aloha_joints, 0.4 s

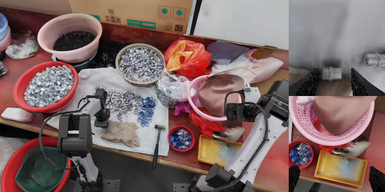R joints -36 85 109 -92 -15 -34, 261 -357 323, 45 0 -89, 2 -100 1, 94. L joints 2 106 66 -50 0 -89, 322 242 23, 1 0 -100, 100 0 1, 44. Camera -83 5 947, 55 2 -84, 5 -100 0
[0.037, 1.852, 1.158, -0.867, -0.006, -1.546, 0.47, -0.620, 1.478, 1.905, -1.600, -0.260, -0.587, 1.00]

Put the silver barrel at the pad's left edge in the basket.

[0.044, 1.866, 1.160, -0.875, 0.004, -1.537, 0.48, -0.620, 1.478, 1.905, -1.600, -0.260, -0.587, 1.00]
